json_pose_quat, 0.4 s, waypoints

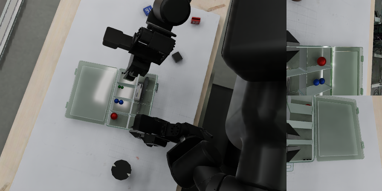R 306 -64 87, 30 28 -91, 8 -96 -26, 13. L 238 95 40, 68 7 -73, 9 -100 -1, 1. Camera 176 216 1103, 7 -22 -97, -96 -29 0
{"right": {"position": [0.306, -0.064, 0.087], "rotation": [0.138, -0.978, -0.020, -0.155], "gripper": 0.013}, "left": {"position": [0.238, 0.095, 0.040], "rotation": [0.019, -0.928, -0.040, -0.369], "gripper": 0.001}}

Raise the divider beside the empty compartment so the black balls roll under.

{"right": {"position": [0.306, -0.063, 0.087], "rotation": [0.137, -0.978, -0.022, -0.154], "gripper": 0.014}, "left": {"position": [0.235, 0.095, 0.033], "rotation": [0.020, -0.924, -0.040, -0.381], "gripper": 0.000}}
